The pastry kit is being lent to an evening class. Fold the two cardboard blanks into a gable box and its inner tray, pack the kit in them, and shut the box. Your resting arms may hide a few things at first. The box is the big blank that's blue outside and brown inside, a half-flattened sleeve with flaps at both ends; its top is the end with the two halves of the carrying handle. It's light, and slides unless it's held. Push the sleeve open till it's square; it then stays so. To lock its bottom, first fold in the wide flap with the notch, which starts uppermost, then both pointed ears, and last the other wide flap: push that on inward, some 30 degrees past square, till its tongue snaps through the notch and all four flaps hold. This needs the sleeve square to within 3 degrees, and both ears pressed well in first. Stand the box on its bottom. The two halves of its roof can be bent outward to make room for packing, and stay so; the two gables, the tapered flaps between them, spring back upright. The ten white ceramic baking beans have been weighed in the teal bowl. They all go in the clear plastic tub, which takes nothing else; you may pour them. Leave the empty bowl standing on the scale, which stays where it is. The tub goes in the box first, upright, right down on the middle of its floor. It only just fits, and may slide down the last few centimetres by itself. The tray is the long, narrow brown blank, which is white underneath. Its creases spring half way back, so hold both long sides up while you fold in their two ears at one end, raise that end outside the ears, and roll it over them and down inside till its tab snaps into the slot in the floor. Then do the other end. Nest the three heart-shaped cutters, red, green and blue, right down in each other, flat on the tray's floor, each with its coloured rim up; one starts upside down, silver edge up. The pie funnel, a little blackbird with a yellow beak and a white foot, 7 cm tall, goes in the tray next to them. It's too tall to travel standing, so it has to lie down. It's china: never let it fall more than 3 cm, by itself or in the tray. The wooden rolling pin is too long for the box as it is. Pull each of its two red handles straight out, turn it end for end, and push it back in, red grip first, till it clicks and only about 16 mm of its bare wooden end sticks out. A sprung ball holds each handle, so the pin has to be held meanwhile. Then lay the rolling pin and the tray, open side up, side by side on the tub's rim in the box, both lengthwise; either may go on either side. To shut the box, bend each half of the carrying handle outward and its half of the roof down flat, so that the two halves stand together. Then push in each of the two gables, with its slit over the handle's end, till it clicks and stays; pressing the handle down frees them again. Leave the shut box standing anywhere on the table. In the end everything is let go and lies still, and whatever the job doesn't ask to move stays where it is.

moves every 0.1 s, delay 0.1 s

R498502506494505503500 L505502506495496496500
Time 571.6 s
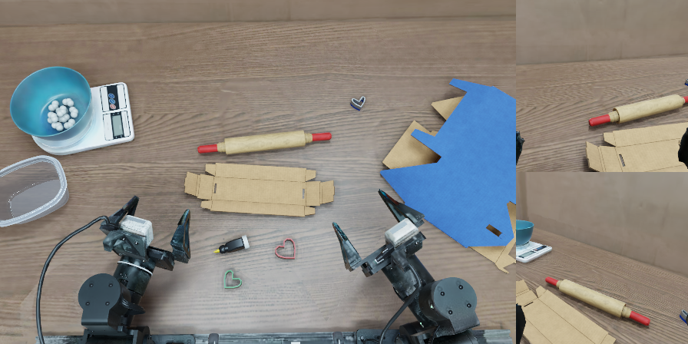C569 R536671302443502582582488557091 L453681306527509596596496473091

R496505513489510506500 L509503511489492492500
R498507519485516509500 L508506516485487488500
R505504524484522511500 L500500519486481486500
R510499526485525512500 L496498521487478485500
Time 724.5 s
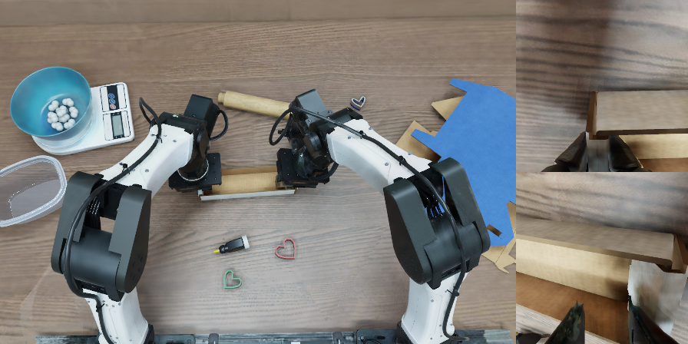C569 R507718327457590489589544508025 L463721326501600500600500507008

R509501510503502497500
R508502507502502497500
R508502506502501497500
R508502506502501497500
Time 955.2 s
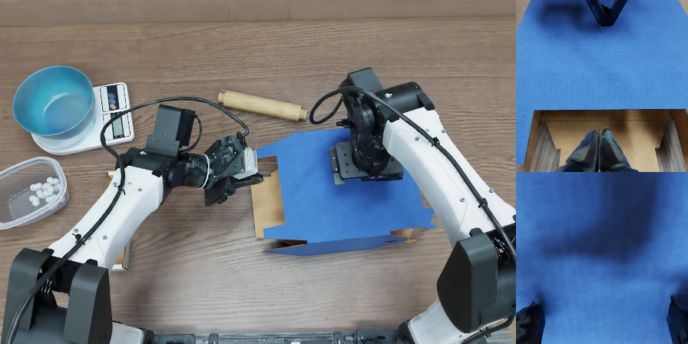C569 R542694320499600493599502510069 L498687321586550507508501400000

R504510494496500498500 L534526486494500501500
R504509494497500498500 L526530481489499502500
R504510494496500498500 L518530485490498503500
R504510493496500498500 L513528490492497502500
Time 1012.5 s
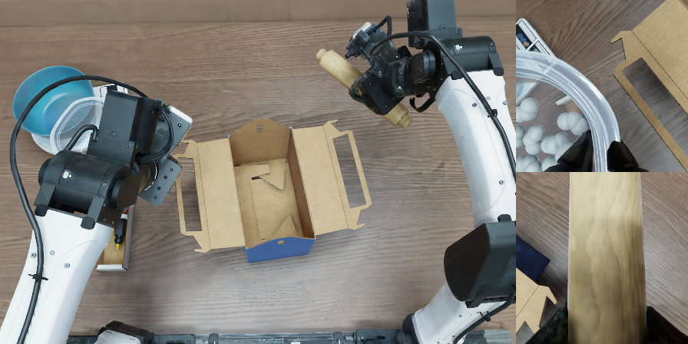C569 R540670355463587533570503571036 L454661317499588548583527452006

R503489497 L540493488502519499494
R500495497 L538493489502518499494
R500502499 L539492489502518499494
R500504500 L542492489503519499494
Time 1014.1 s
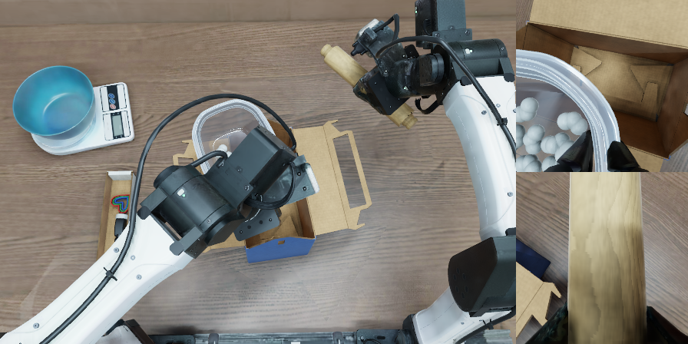C569 R541666354463585536572502569036 L498663305527589536535526410006

L519486497504508496494
L518486497504508496494
L517486497503507496494
L516486497503507496494
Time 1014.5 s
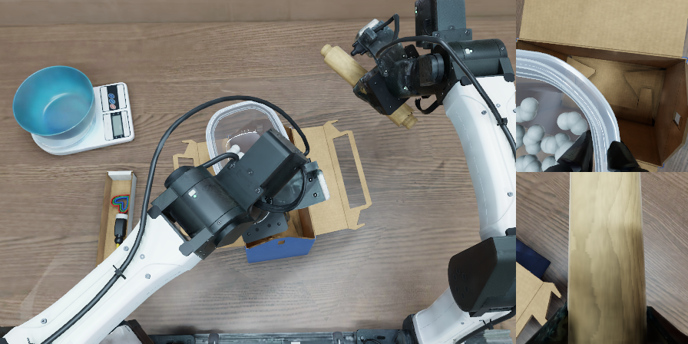C569 R541666354463585536572502569036 L502663304529589535530526408006

L515486497503507496494
L513487497503505496494
L511486498503504496494
L509486499503503496494
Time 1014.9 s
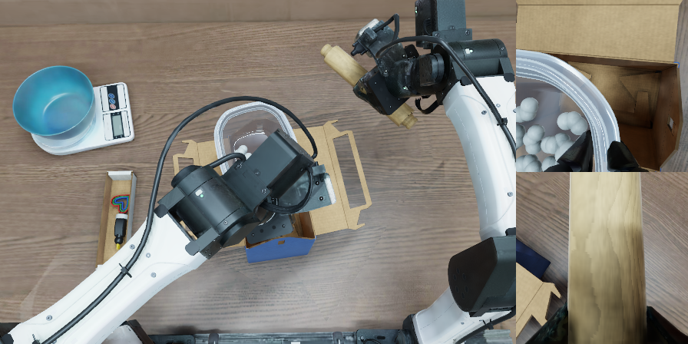C569 R541666354463585536572502569036 L504663303531589533526526407006

L508486500503503496494
L508486499503503496494
L508486499503503496494
L506489499503502496494
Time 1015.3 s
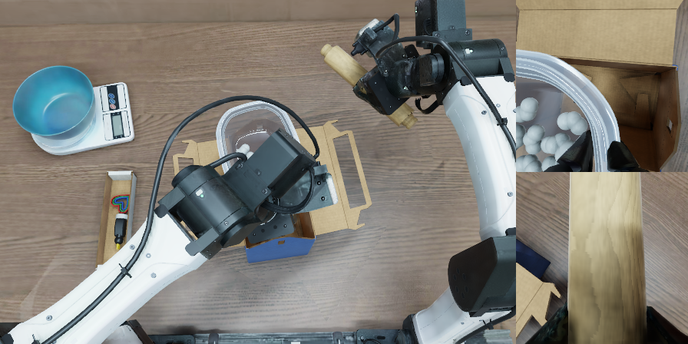C569 R541666354463585536572502569036 L505662304532589534525526407006

L504493499502501498494
L501496499
L500496499
L499497500
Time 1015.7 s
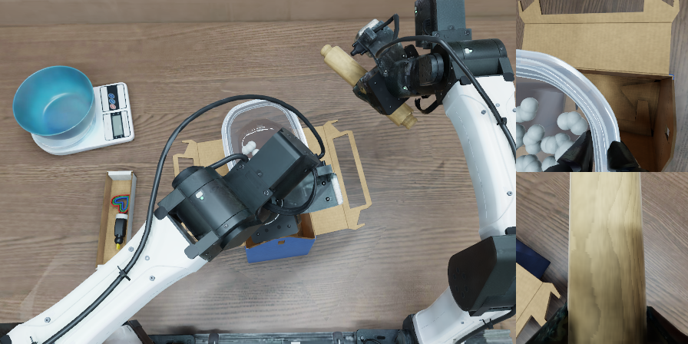C569 R541667354463586536572502569036 L507660304534587535524527407006

L498498500
L498498500
L498499499
L498499499
L498499499
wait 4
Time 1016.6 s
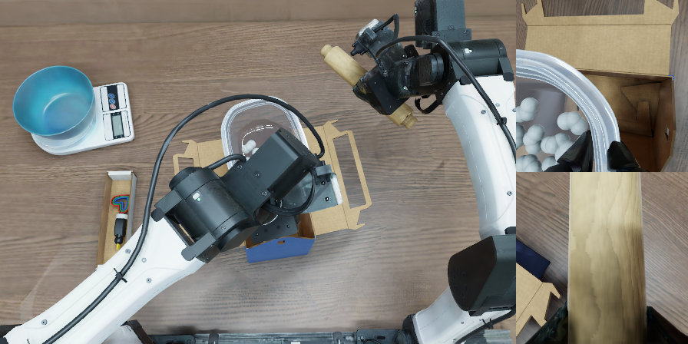C569 R541667354463586536572502569036 L507659303535587535525528407006

hold
R498499494500501500490 L500506502491501498494
R497499488500503500490 L501511504483502497494
R497499484499505500490 L504515505477503495494
R498494482500508500490 L508520503474505494494
R498485483503508501490 L508522498472506493494
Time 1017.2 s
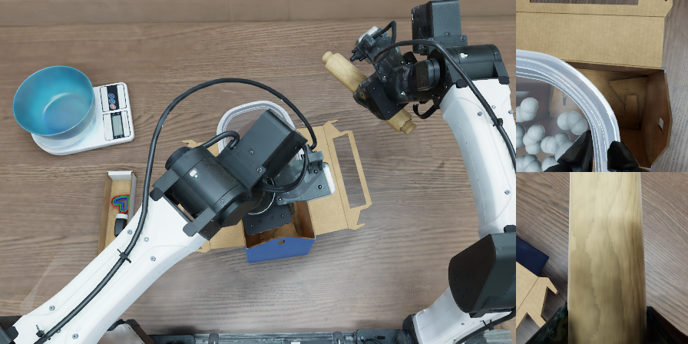C569 R542670353465587535574503567036 L505662304536591521525513404006

R497484482503508501490 L509521496472506492494
R496487481502508501490 L508524499476506492494
R497490482502509501490 L507527502480505493494
R497491482502509501490 L507522505487504494494
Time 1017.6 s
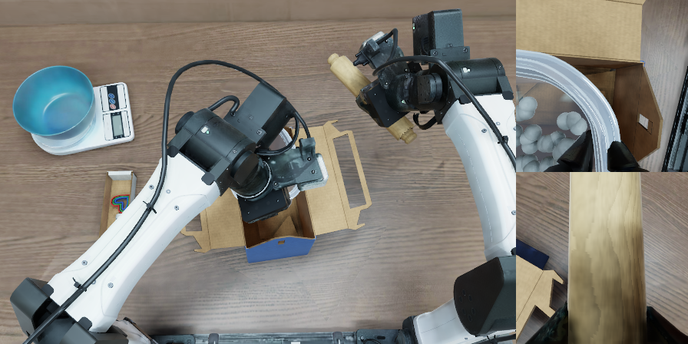C569 R543669350468587538579502561036 L505669304540592496522487403006

R498490482502509501490 L507517506492504495494
R497489482502509500490 L505513504495503496494
R497490483502509500490 L504511504496502497494
R498491483502509501490 L502511503496501498494
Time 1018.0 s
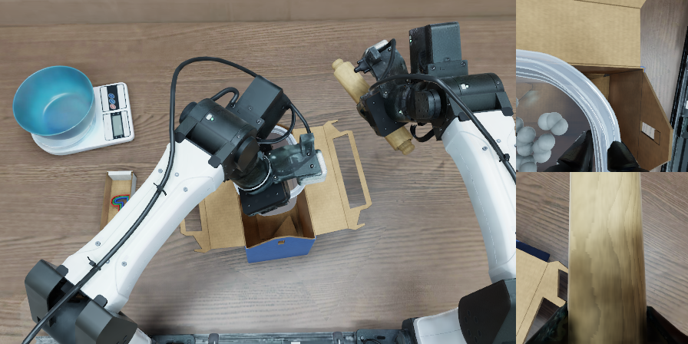C569 R543669346472587541584502554036 L506672305543590490519481404006

R499491483502509501490 L502511502495500499494
R499491483502509501490 L501521501495500499494
R498491484502509501490 L500529499495500499494
R499491484502509500490 L498537497495500501494
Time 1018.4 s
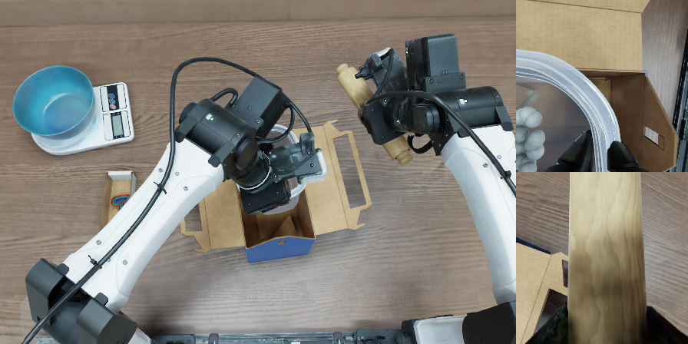C569 R544669343475587543588502547036 L507673305545589490518480404006

R499492484502509500490 L498536496495500501494
R500492483502509500490 L498535497496500501494
R500492483502510501490 L498536497495500501494
R500492484502510501490 L499534496496500501494
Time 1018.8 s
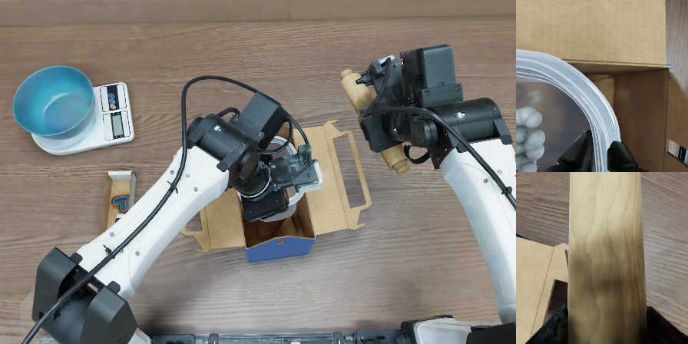C569 R544668339479587545592502540036 L507684305544589489518479404006

R500493484502509500490 L499532496496501501494
R500493487502507500490 L499524495496501501494
R501494487502507500490 L500521494497501500494
R501494485502508500490 L501519493499501500494
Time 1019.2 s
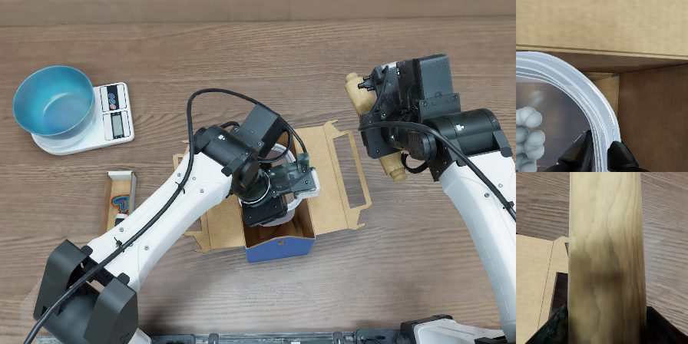C569 R544668336482587546594502533036 L506691305544589488518479404006

R500494484502508500490 L500519491
R500493485502508500490 L500515489499500500494
R501494486502507500490 L501512490
R501496488501506500490 L500507492
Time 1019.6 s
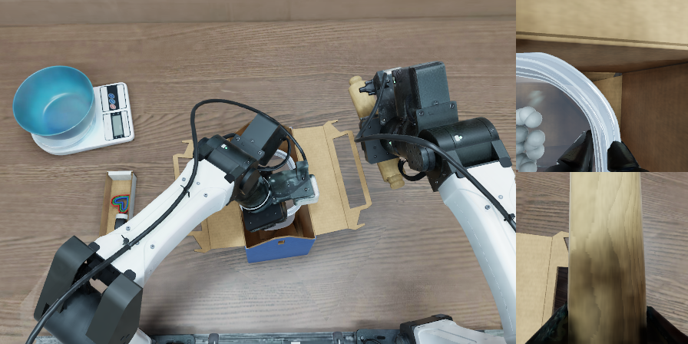C569 R544668334485586548596501527036 L507697304544589488517479404006

R502496489501506500490 L500504495501499500494
R503496489501506500490 L500506496
R504495488501507500490 L499509496
R503495489501505500490 L499508495500498501494
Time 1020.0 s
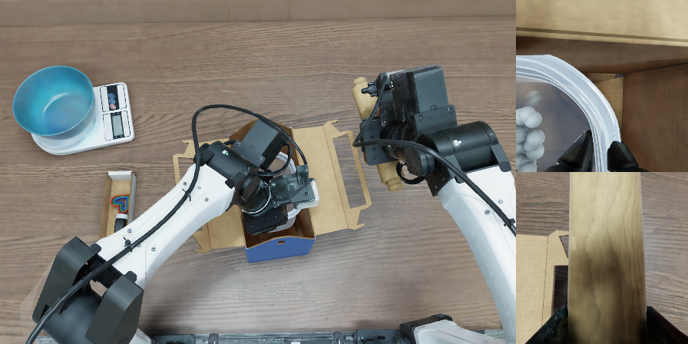C569 R545668333488586549598502522036 L507698304545589490516481403006

R501495490501504500490 L498507494
R500496491 L498506494498498502494
R500497491 L498505494498499502494
R500496491 L498505494497499502494
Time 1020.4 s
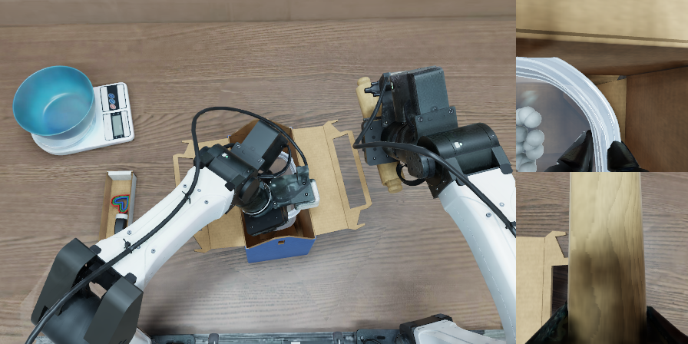C569 R546667333489586549598502518036 L507699304545589491517482403006

R500496493 L498505494497499501494
R500498496 L498505494497499501494
R500500498 L497505494497499501494
L498504495497499501494
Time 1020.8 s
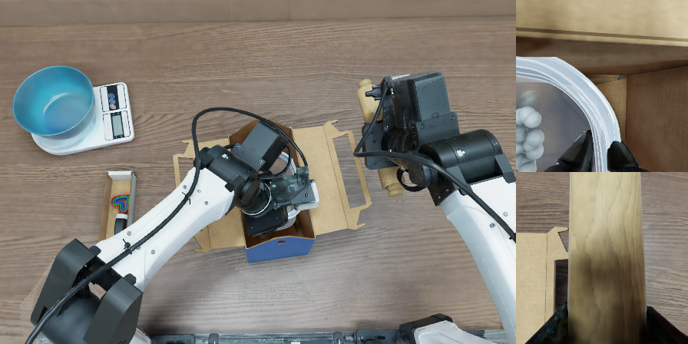C569 R546666331490586550598502518036 L507699304545589492517483403006

L498504496497499501494
L499504497
L499503497
L499503497
L499503497
L499503498
L499503498
L499503498
L499502498
L499502498
L500502499
L500502499
L500502499
L500502499
L500502499
L500502499
L500502499
L499502502
L499503505499499500494
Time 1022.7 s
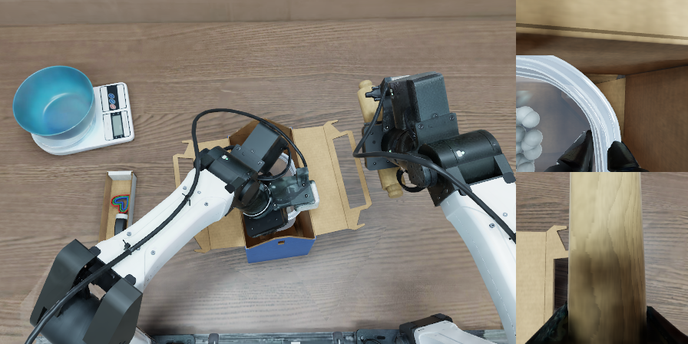C569 R546666331490586550598501517036 L507699303545589491518482403006

L499503508
L499503507
L499504507
L499504506
L499504506
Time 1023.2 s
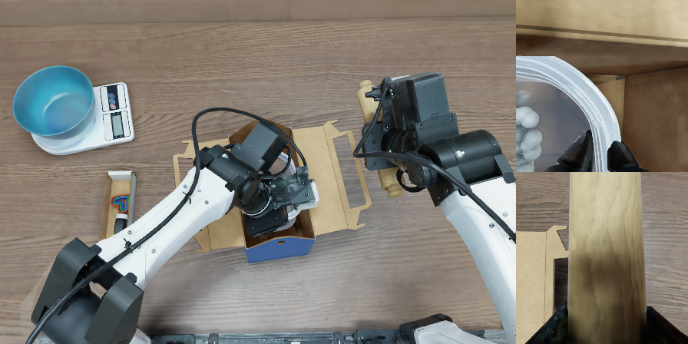C569 R546666331490586550598501517036 L507699303545589491518481404006

L499504506
L499504506
L499504506
L499504506
L499504506
L499504506
L499504506
L499504506
L499504506
L499504506
L498504506
L499504506
L499504506
L499504506
L499504506
L498504506
L498504506
L499504506
L499504506
L499504506501501501514
L498504506501501501514
L499501508503501500511
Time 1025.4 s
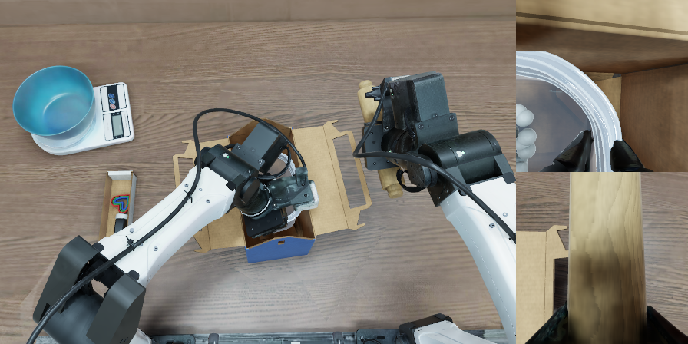C569 R546666331490586550598501517036 L506702302543589486519476405014

L503488514509502497500
L504485514509502497500
L503486512509502497500
L503481516509501497500
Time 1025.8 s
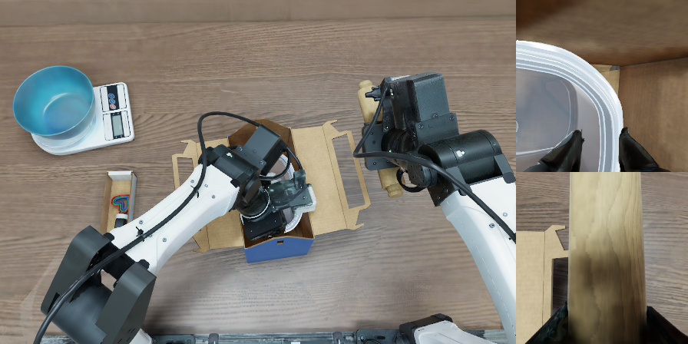C569 R546666331490586550598501517036 L506704301542589485520474405020

L502477518508500498500
L500472517505500499500
L498471513
L498465513503501499500
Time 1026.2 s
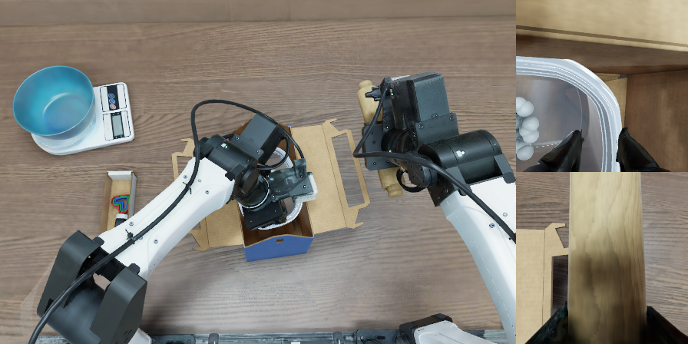C569 R546666331490586550598501517036 L506697306544589489520479404020

L498460513503501499500
L493453514507502500500
L488449516511502500500
L484452515512502502500
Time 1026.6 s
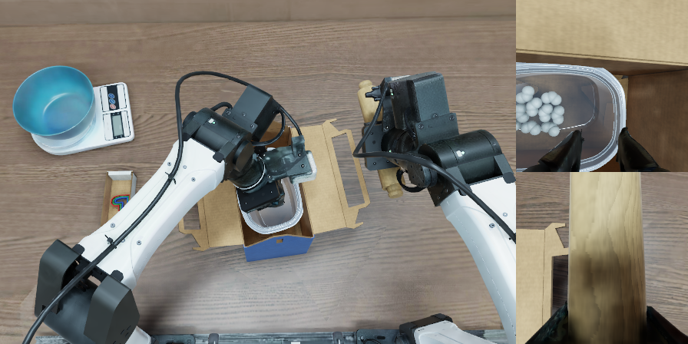C569 R546666331490586550598501517036 L504683311544589493520482404020

L481455513512503503500
L488471508509503502500
L494486505506502502500
L498496500502502502500
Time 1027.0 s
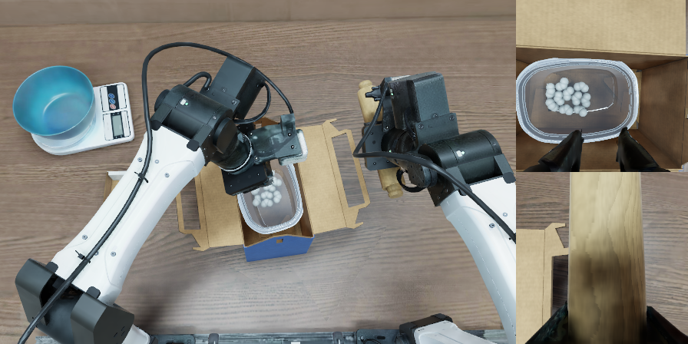C569 R546666331490586550598501517036 L499670315543590501519492402020

L499498499
L500498499
hold
hold
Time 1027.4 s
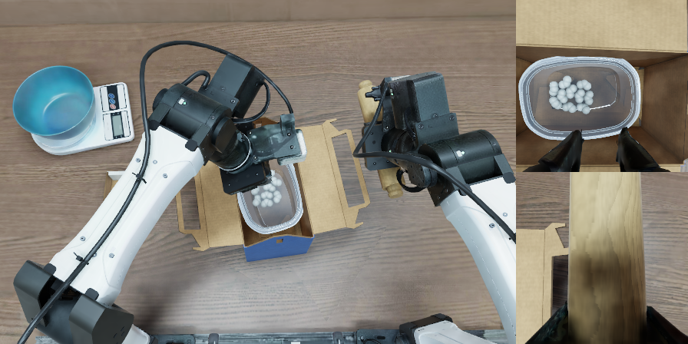C569 R546666331490586550598501517036 L499669315542591502518494402020

hold
hold
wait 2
L485502499501493499510
L470502497501487499510
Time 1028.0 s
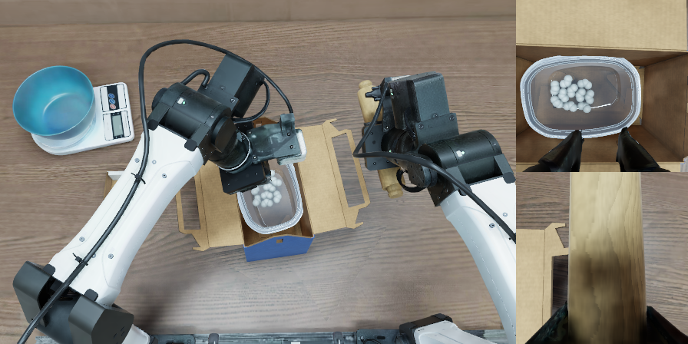C569 R546666331490586550598501517036 L498669315542591503518494402022

L463501495501484499500
L460499495502481499510
L459502495502480499510
L463505495500481499505
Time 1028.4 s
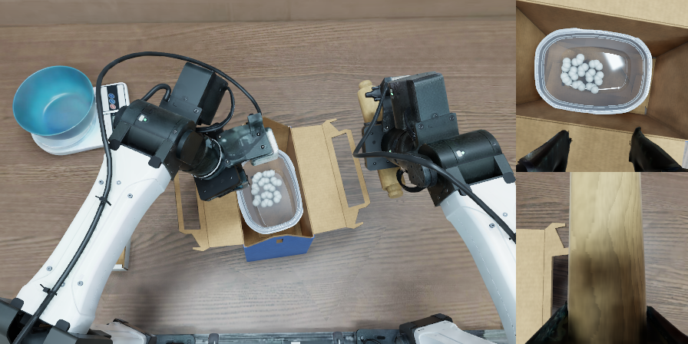C569 R546666331490586550598501517036 L487668314542590512533497406037

R486500497499500499490 L466505496500482499510
R471501493497499499490 L469506496500483499510
R461500492497500499490 L467507496500482499500
R472494499499504500490 L474506496500486499500
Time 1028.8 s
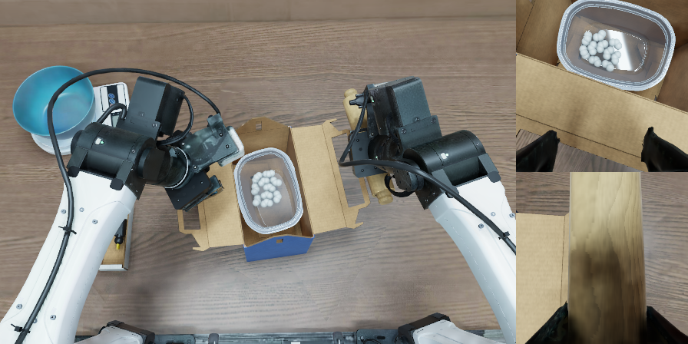C569 R539668327489588546597501523036 L475668313540589522549499413048

R474491500501506500490 L473506496500485499510
R472491498500507500490 L470506497500484499510
R465492495499506500490 L465506496500482499505
R478493500501507500490 L476506497500487499500
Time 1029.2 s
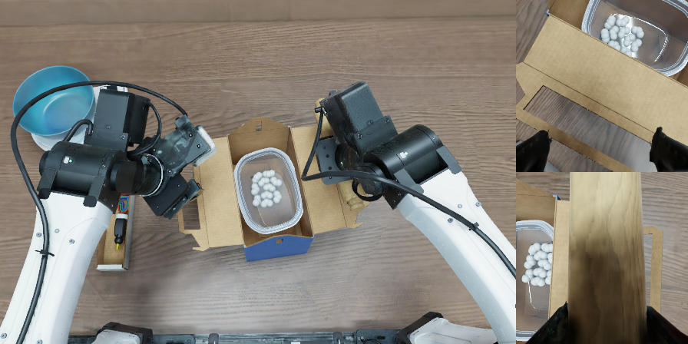C569 R527669324489591541597501524036 L465668313536588529562500422058

R478493500501507500490 L476507496500487499510
R474493498500507500490 L473508496500485499510
R464493495500506500490 L466507496500482498500
R475494499501506500490 L477506497500487498500
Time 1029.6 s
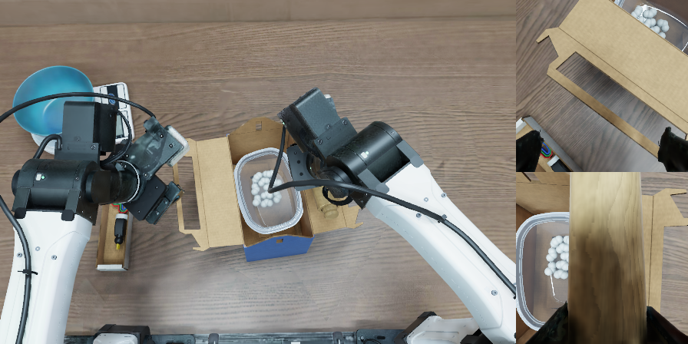C569 R517669320490592537597500524036 L455668312532588536573501432067

R476494500501507500490 L477507497500487498509
R473493499501507500490 L474509496500486498509
R463494496500506500490 L468510495501483498505
R474495499501506501490 L479508496500488498500
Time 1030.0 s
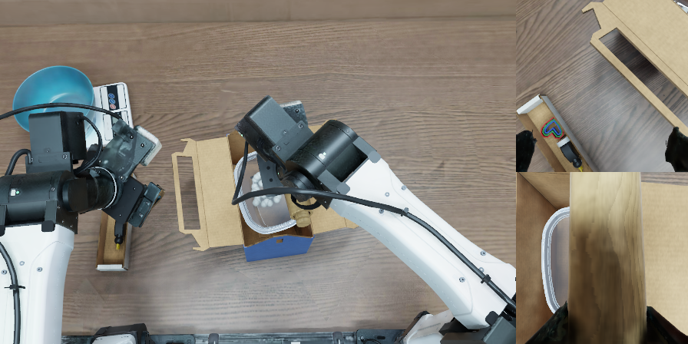C569 R506669317492594534597500523036 L446668311526587542583503444076

R474495499501507501490 L479515496500487497507
R472494497500507500490 L475522496500484497506
R467494497500506500490 L474524494500483497500
R479497500501506501490 L478530493500484497500
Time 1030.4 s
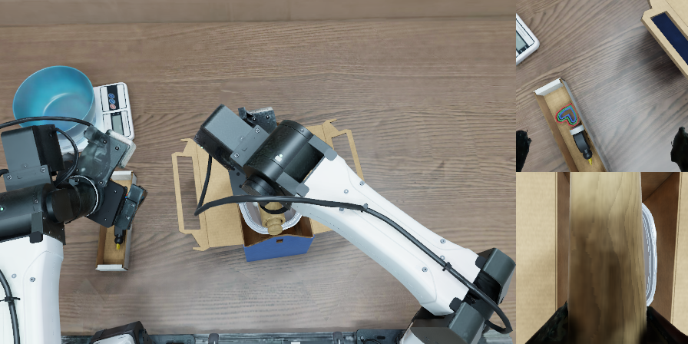C569 R496669313493595530598500522036 L437671311520585548590503457082

R492496505502506501490 L480537494500484497500
R500494507503505501490 L480544492499483496500
R500494507503504501490 L487534492498487497500
R501496507503503500490 L489535492498488497500
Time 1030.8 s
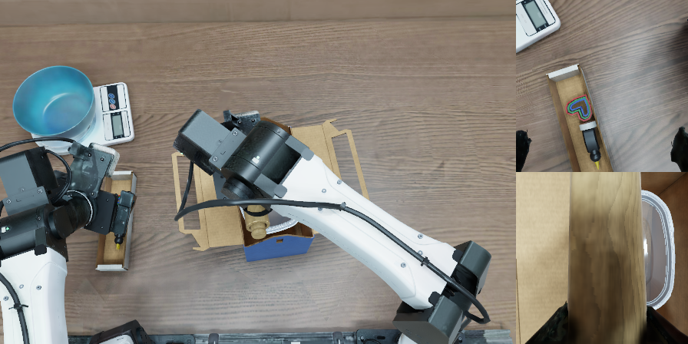C569 R492669312494595529598501520036 L430681310513584553596503471082

R501496507503503500490 L488538494499487497500
R501497506503503500490 L486544491498485497500
R501498505 L489540490497487496500
R501499503 L490534492498488497500
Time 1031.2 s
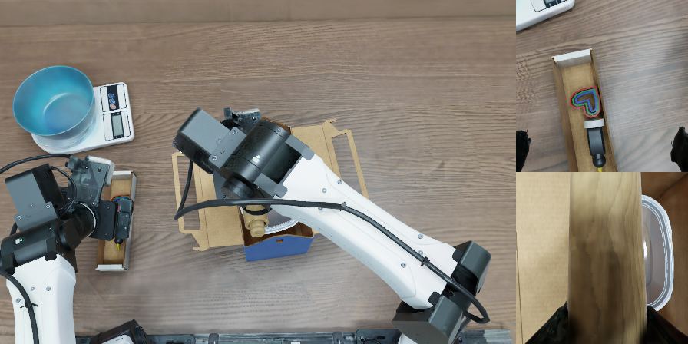C569 R492668313494595531598501518036 L425692309508583555598503482082

R501500502 L491529494499489498500
L493527494498490498500
L494525493498491497500
L494523493498492497500
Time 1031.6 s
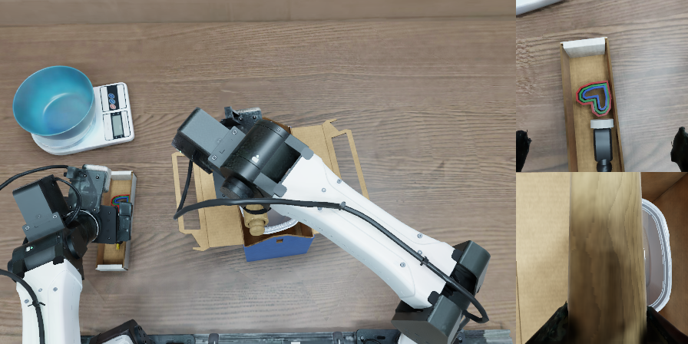C569 R492668314495595532599500517036 L422698309503582557599503490082

L496522493498493497500
L497521493497494497500
L497520494497494497500
L497520494498494498500
